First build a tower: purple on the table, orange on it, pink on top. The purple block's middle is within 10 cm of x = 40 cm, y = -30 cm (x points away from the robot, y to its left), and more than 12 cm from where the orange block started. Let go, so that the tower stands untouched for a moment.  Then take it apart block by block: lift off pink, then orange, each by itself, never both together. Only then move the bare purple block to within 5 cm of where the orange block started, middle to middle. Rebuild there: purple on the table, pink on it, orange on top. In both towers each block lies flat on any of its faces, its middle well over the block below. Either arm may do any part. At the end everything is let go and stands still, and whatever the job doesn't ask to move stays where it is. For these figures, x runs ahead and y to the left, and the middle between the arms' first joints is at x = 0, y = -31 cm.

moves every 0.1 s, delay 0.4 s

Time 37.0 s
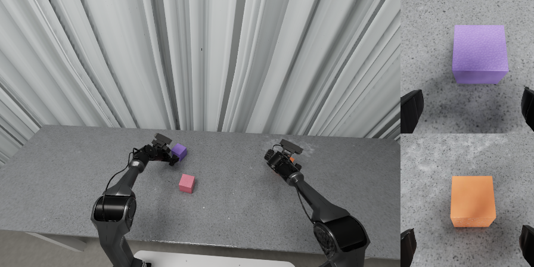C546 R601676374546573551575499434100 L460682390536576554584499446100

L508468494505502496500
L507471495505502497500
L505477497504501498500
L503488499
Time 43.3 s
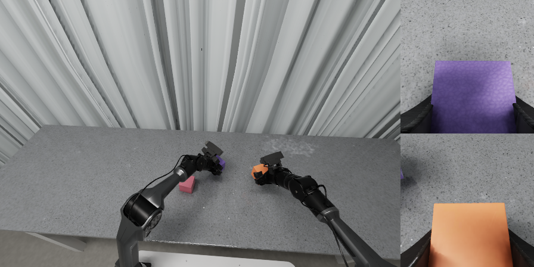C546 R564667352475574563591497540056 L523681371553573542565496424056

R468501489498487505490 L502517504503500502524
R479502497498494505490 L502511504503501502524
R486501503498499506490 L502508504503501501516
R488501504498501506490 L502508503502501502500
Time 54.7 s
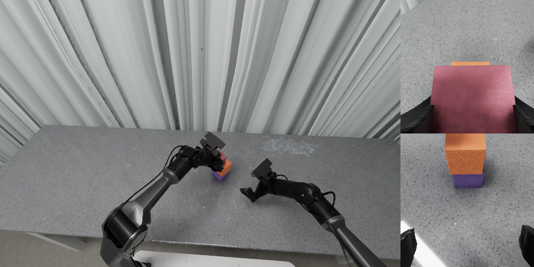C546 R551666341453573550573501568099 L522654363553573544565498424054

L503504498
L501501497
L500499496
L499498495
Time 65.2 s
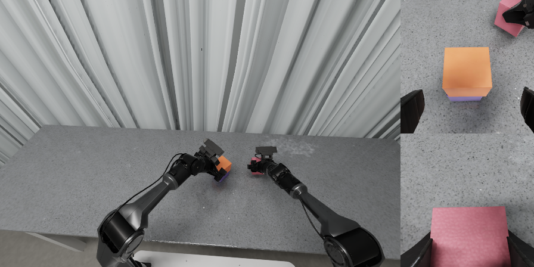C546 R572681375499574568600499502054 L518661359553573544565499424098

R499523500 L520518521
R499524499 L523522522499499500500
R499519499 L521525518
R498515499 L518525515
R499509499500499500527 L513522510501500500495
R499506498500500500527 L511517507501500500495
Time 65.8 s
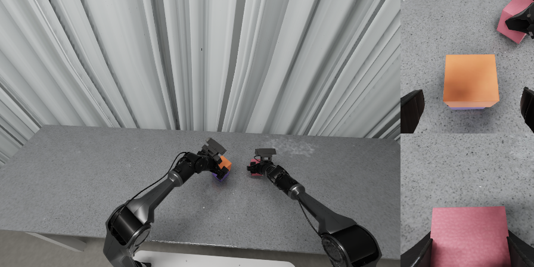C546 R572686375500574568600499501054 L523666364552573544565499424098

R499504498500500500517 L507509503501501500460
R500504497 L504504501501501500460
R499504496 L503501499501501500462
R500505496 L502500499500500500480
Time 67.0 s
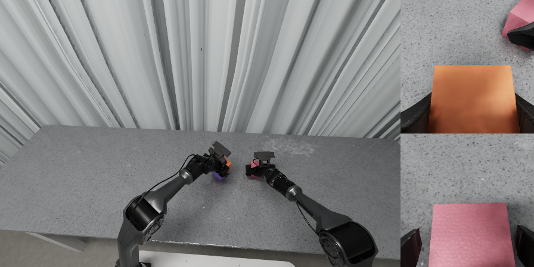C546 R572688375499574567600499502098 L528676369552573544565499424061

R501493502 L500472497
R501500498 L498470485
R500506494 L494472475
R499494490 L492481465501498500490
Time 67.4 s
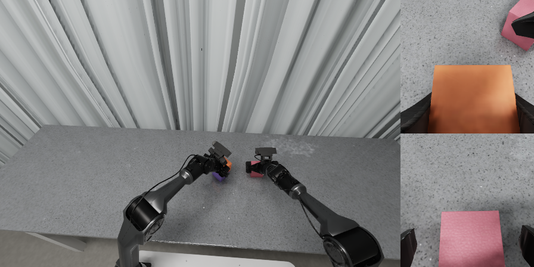C546 R572683374499574567600499502099 L528676368552573544565499424061

R497479488501498500500 L491489460
R489470487501493500500 L491495458
R482470485501490500500 L491496460
R471480486501484500500 L491498462
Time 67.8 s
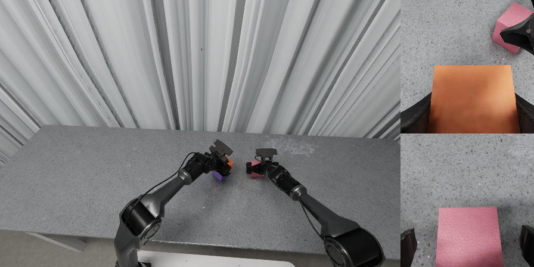C546 R572683372500574567600500501099 L528668362553573543565499424061

R464489488501481500500 L491500463
R460496490501479500500 L492508465502498500490
R458499492501478501500 L492514467
R457500492501478502500 L493522471
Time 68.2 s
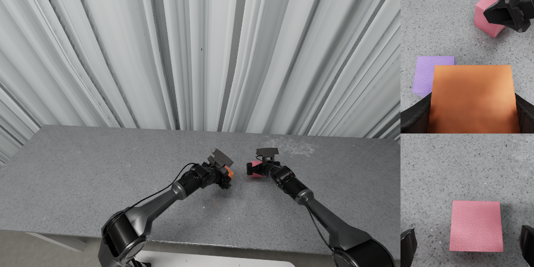C546 R567675368493574567599500511099 L525667347552574543565498424061

R456500493502478502500 L493526474
R469499497502485502500 L495518485
R472500499502487503500 L496518488502499501490
R473500499501488503500 L497518489
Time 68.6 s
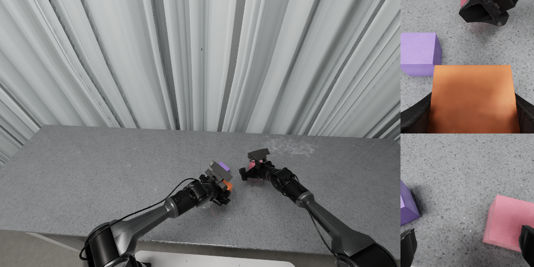C546 R555675363478575562594499535099 L523670334551574544567498425061

R472499499502488503500 L497521489
R478498501501491503500 L497516493
R481498501501493503500 L498510499
R482498501501494503500 L498505502
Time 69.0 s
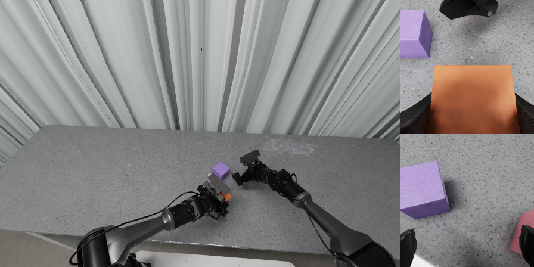C546 R547676361467575557586499551099 L522676327551573545567498426061

R482499500500494503500 L497504503
R483499500500495503500 L497504502502500502490
R485499500499495504500 L497505502502500503490
R485499499499496504500 L498504502
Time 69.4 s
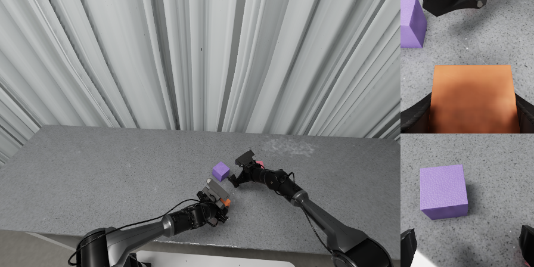C546 R541676360461575554580499560099 L521679325552573546568498427061

R485499499499496503500 L499503502
R487499500499497503500 L499503501
R490499500499498503500 L499503501
R492499501499499504500 L499503500
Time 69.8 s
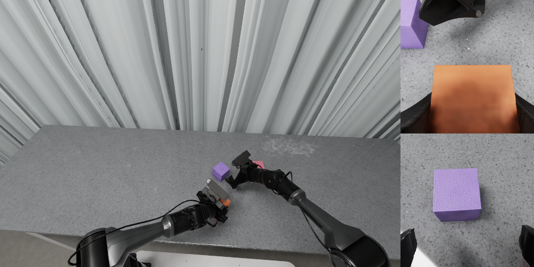C546 R538677359457574551576499565099 L521679325551572547568499427061

R493498501499500504500 L499503500
R494498501499501504500 L499503500
R495498501499501503500 L499503500
R496498501499501503500
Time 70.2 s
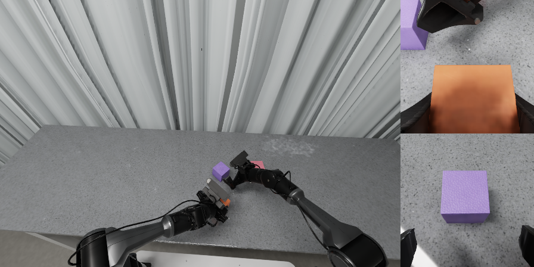C546 R536677359455574550573498568099 L521679325551572547568500427061

R497498501
R498499501
hold
hold
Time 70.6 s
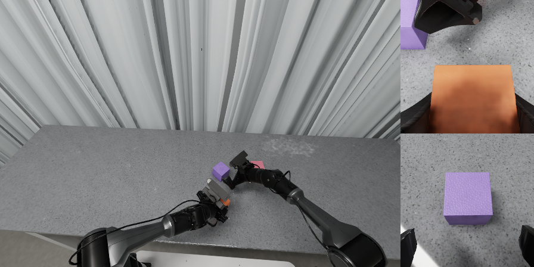C546 R535677359454574549573500568099 L521680326551572547568500427061

hold
R493504509 L499510499
R485509518 L498521499
R480515524 L500525499
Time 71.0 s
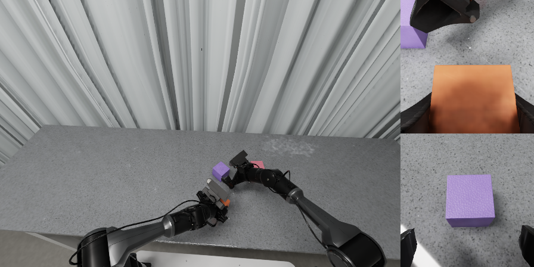C546 R534677359453574549574502568099 L521680326550573547568500427061

R479518525 L502522499
R483521521 L504515499
R486523517 L503511500
R490520512501500500495 L502506500500501498519
R493515509502499500495 L501502500500500499519
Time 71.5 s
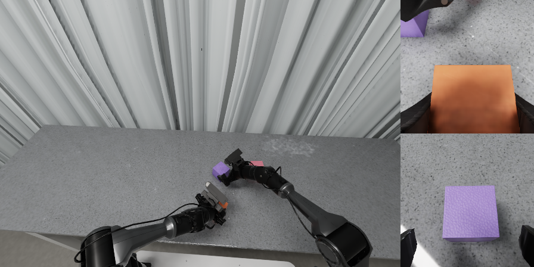C546 R529682366453574548573502568099 L519688325549574547569501427061

R496505505502499501460 L501500500500500499514
R498498502503499501460
R499494500502500500462
R501495499502500500481
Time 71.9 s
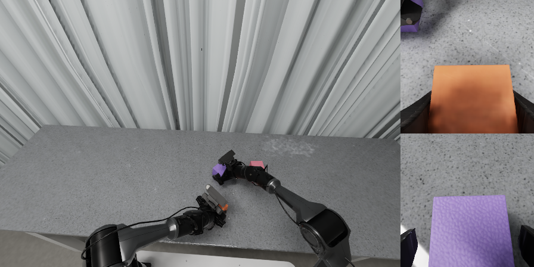C546 R525692370454575547574503568095 L520691325550572547568501426077

R501495498501500500488
R501495499501500500488
R501496499501500500488
R501496499 L492490495500500500521
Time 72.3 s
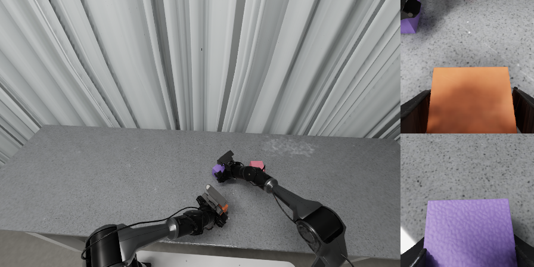C546 R524692371453574548573502568055 L520690325551572547568500426079

R501496499 L486480488500500500521
R501498499 L479472484500499500510
L477468483
R502487500 L472471488500497500500
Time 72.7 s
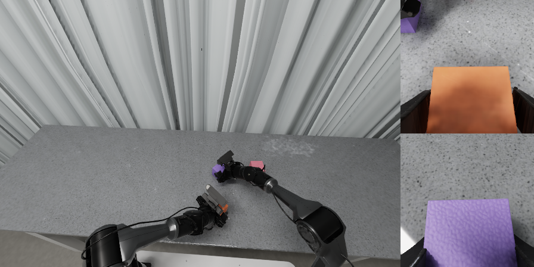C546 R524692371453574548573502568055 L520691325551572547567501426089

R502473500 L469474492501495500500
R511464502500504500490 L465480500501492500500
R519461504500508500490 L463484507501490500500
R530467507500512501490 L462487512501489499500
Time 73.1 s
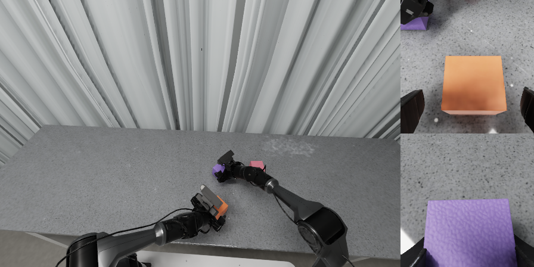C546 R524691371453574549573501568055 L513681320550572548569500428098

R536473509500515500490 L462488515502489499500
R540478510500516500490 L462489515502489499500
R541479511500517500490 L463489515502489500500
R543482512501517500490 L463490515502489500500
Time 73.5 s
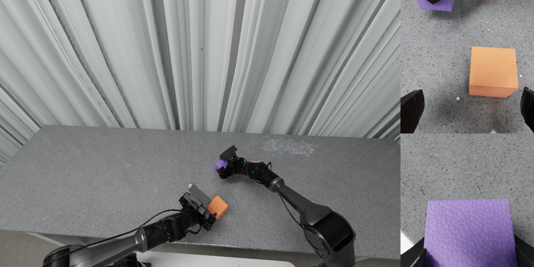C546 R529680371457574552578501563055 L501675321546571553576500435098

R543484512501518500490 L463490515502489500500
R544488512501518500490 L463490516502489500500
R545491512501518500490 L464490516502489500500
R546494512501518500490 L465490515502489500500
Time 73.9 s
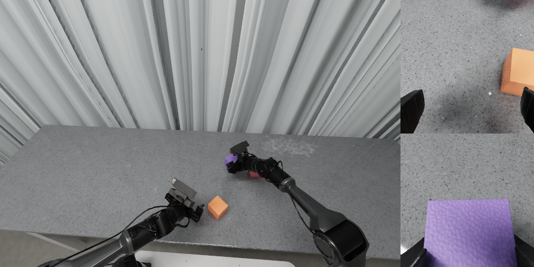C546 R542673373467575558588501548055 L489670326539569561584499446098

R547497511500518499490 L465490515502489500500
R548500510500518499490 L465489516502489500500
R548502510500518498490 L465487517503490500500
R548504510500518498490 L466485518504490499500
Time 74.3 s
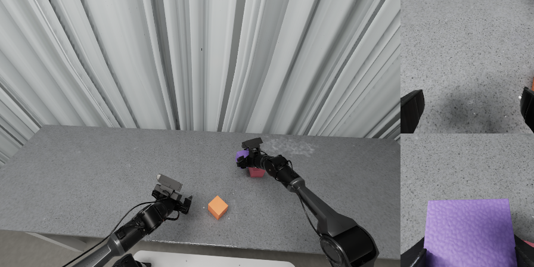C546 R555669376479573565596502529055 L476667331531567567591499459098

R549505510500518498490 L467484518504490499500
R549507510499518498490 L467484518504490499500
R549509509499518497490 L467483519504490499500
R549512510499518497490 L480487514504494499500
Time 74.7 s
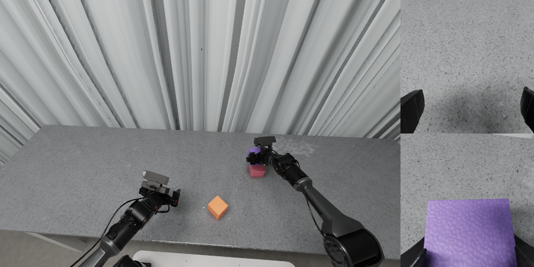C546 R570668378492573568600502509055 L463665336520567571596500473098

R549514511499517497490 L492491510503498499500
R549517510498517497490 L500495508
R548518510498517496490 L502495507
R545518509499516496490 L503495507
